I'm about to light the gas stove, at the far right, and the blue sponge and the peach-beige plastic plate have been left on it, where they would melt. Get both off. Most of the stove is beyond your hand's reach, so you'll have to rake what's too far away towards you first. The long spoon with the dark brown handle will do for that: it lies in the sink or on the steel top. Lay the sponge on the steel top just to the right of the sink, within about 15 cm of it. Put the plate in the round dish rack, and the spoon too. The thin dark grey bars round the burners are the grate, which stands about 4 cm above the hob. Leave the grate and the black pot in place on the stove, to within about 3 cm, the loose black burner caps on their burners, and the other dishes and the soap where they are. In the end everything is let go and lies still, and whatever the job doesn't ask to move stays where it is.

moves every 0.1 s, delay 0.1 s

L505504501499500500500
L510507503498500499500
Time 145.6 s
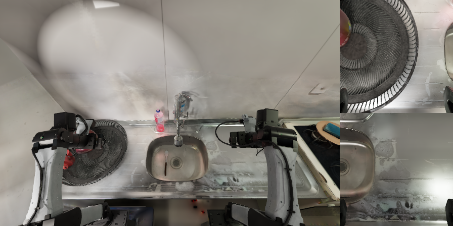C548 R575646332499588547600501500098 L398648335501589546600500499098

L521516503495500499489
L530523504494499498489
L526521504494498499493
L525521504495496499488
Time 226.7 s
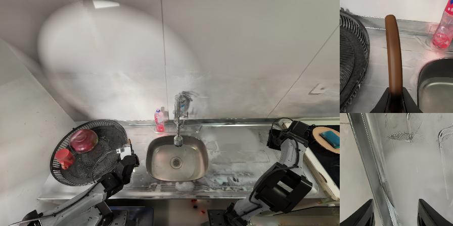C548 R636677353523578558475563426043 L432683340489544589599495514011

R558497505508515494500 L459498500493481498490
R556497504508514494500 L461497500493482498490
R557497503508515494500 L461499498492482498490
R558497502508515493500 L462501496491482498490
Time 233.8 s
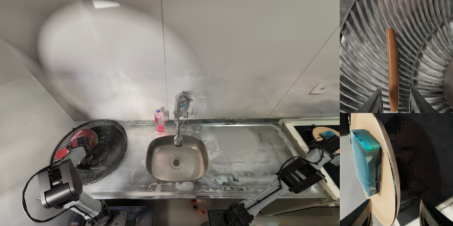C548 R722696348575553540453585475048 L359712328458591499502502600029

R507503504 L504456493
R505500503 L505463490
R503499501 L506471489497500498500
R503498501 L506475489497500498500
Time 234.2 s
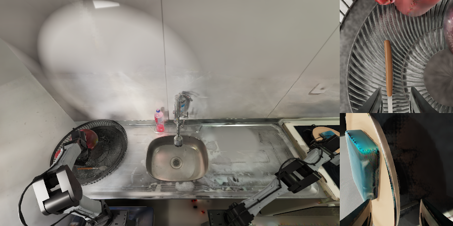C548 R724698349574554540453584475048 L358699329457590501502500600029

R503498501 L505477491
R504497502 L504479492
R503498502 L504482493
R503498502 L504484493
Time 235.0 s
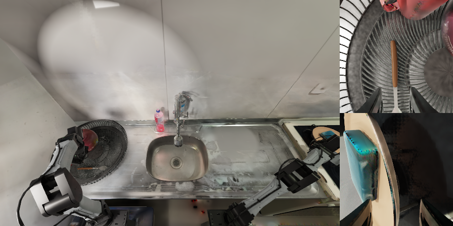C548 R725698349574554540452584475048 L359691328458591498502503600029

L503489495
L503491495
R499502500 L502491496
L502491497
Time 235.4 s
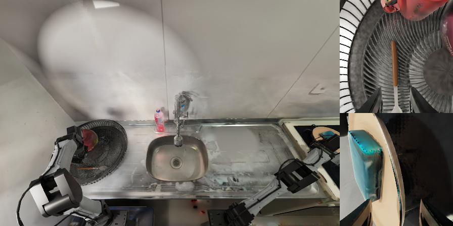C548 R725697349575553540453585475048 L359690327458591498502503600029

R500501500499500501460 L501493498
R500501499499500501460 L501496499
R500501499500500501471
R499500499500500500492
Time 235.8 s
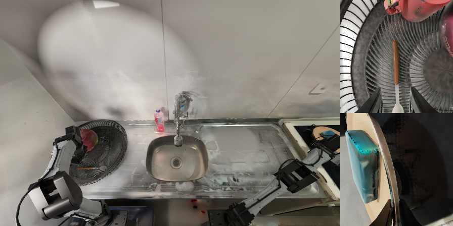C548 R725698349574554540452584475007 L359688326458591499502502600029

R499499500500500500494
R500498501500500500494
R500495500500500499494
R500495499
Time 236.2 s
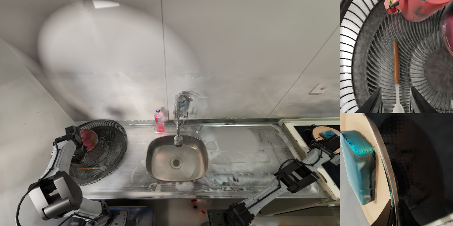C548 R725699349574555539452584474006 L359688326458591499502502600029

R500495500
R500495500
R500495500
R500495499
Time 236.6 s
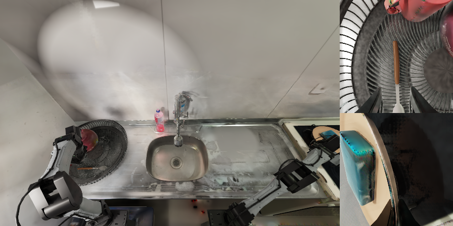C548 R725699349574555539452584474006 L359688326458591499502502600029

R500495499
R500494500
R501490500
R501489500
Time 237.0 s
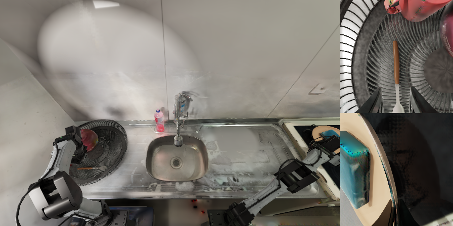C548 R725701349573555539451583474005 L359688326458591499502502600029

R501489500
R501489500
R501489500
R501490500
R502490501
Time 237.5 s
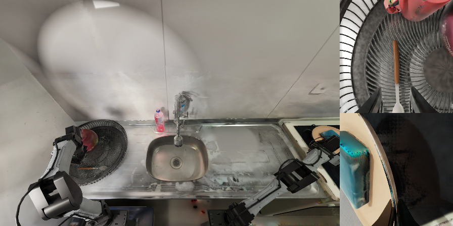C548 R725701349573556539451583473005 L360688326458591499502502600029

R502490501
R502491501
R502495501
R502498501
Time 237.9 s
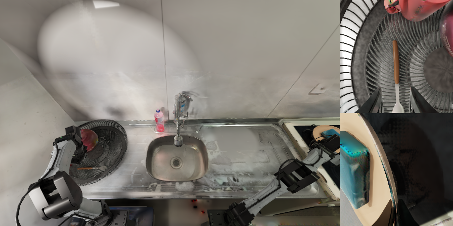C548 R725699349573555539451583473005 L360688326458591499502502600029

R502498500
R502498500
R502498500
R501499501
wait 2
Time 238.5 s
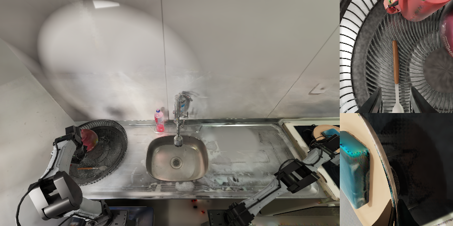C548 R725698349574554539452584474005 L360688326458591499502502600029

hold
R500502499
R499503499
R499503500
R497500499500500502496 L506500501500501500500
R494498497499500503496 L512501502500503500500
R489491494498500505496 L526501503499506500500
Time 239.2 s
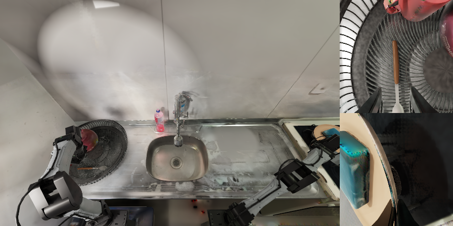C548 R725698349575554539453584474005 L360688327458591499502502600029

R483486492497500506496 L539501504499508500500
R485488493497500506496 L534500501499507500500
R480491493497498506496 L535498498499506501500
R477496494496496507496 L536499495499506501500
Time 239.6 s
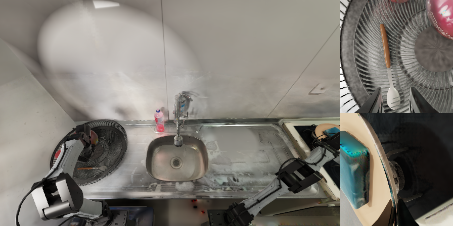C548 R722691348573556539451583473005 L370688330458591504513502599029

R472502493495494509496 L542501495498507502500
R479501497497494507496 L532500494499505502500
R475502500497491506496 L529499493499504503500
R468505502497488506496 L531499491500505503500
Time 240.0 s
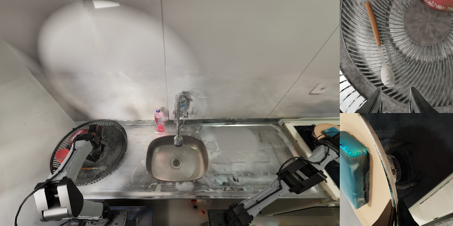C548 R716687345570560539448580470005 L382689332460591508524502597029

R462507502496485507496 L538499491500507504500
R472503504498487504496 L530499491500506503500
R472498507499485502496 L527499490500505503505
R467501507499483502496 L528500489500505504505
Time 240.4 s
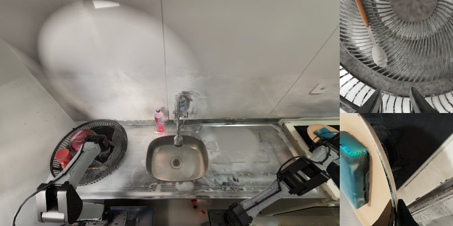C548 R707687344563565543448576462005 L394689332461591513534501594030

R459505506499481503496 L535501488501508504500
R468504507500484503496 L528500490501506503500
R468502508500483501496 L525500489502505503500
R466502508500482501496 L527499490503505503500
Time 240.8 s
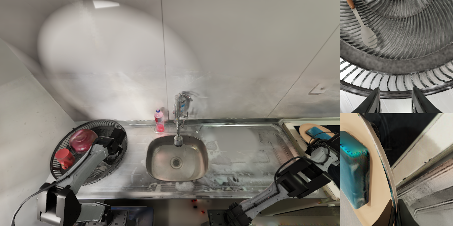C548 R697686344555566550452575455005 L406690331462591518544500590033

R458507507499480502496 L535500488503508503500
R467505508500483502496 L526500490503505502500
R466504508501482501496 L524500489504504502500
R462506508501481501496 L526501490505505501500
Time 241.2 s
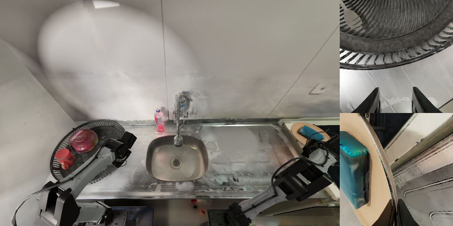C548 R688686343548567557458574448005 L418691330465590524553498584033

R455509506500479503496 L534501489506507500500
R464507507501483502496 L526500492505505500500
R464506507501482502496 L525500494506504499506
R459508506501480503496 L528501494506504498506
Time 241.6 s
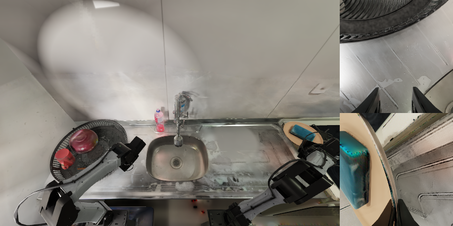C548 R680686343541567562465574443005 L428691327469590530561495579033

R453510505501478503496 L535502492507506498500
R461509506501482504496 L527503493505505499500
R459510505501482504496 L526504494505504498500
R456511504500480504496 L529505495505503497500
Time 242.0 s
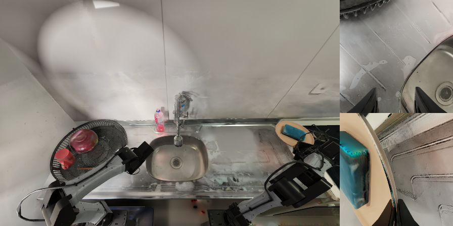C548 R670686343531566568476575438005 L440691325477590538568487572038

R448514501500478505496 L536507493505505496500
R457512502500482505496 L529506494504504497500
R456512502500481506496 L529505496505503496500
R454513501500480506496 L533504496505503495500
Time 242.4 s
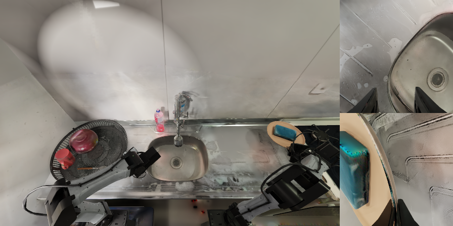C548 R660686342522566571486575435005 L451693323484589542572481566038

R447517499500478507496 L540505494505504493500
R454516499500482507496 L533503496504503494500
R453515499501481507496 L534500497505502492505
R451514498501480507496 L538498497505502491505
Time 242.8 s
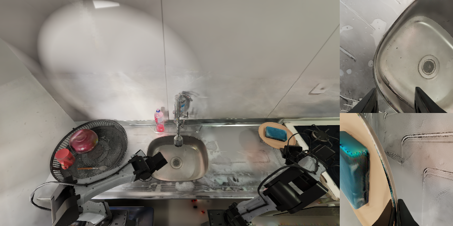C548 R651688340512567573496574433005 L461695321492589546575475561039

R445516496500478508496 L546499495505503489500
R453514498500482508496 L537499496504502491500
R451514497501481509496 L537500497503502490500
R449514495501480509496 L540499496503502489500
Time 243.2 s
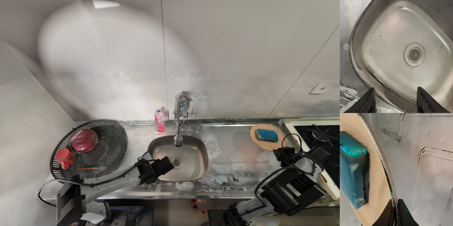C548 R641690339502568573507573432005 L472695319501587549576467556043

R443516493501479509496 L548499494503503488500
R451513495501482509496 L540500493502503490500
R450512494501482510496 L540499494501502488500
R449511493501481510496 L542499494501502487500
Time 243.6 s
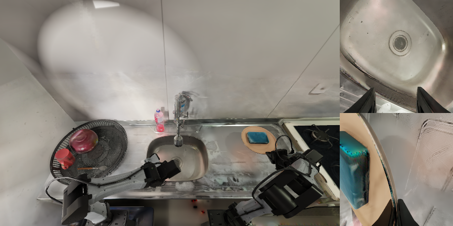C548 R631692337491569572517572433005 L483696317511585551575459552043

R442514490500479510496 L550498493501503486500
R449511492501483511496 L542499493501503488500
R448510491501483511496 L542498493501503487500
R447510489501482511496 L544497494500502486500
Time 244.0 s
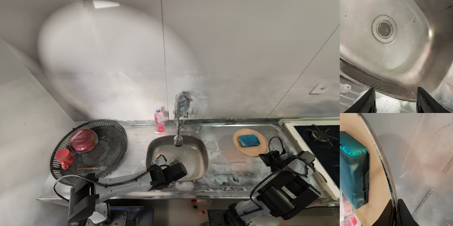C548 R621695335481570569528571436005 L495697316521583551572451549043

R441511487500480512496 L552497493500503485500
R450509490500483512496 L543498493500502487500
R449508489500483512496 L543497493500502486506
R447508487500483512496 L545496494500502485506
